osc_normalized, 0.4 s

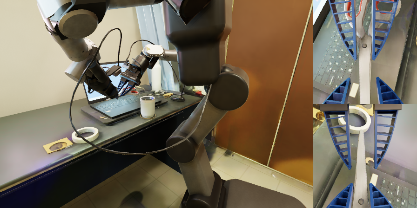R 357 44 125, 17 76 -63, 97 0 26, 20. L 359 97 121, 20 -72 -67, -97 -3 -25, 33. Camera -188 720 378, 42 -84 -35, -90 -44 0

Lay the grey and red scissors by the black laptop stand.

[0.002, 0.001, 0.001, 0.000, 0.000, 0.000, 0.80, 0.004, 0.004, -0.001, -0.003, 0.001, 0.004, 1.00]
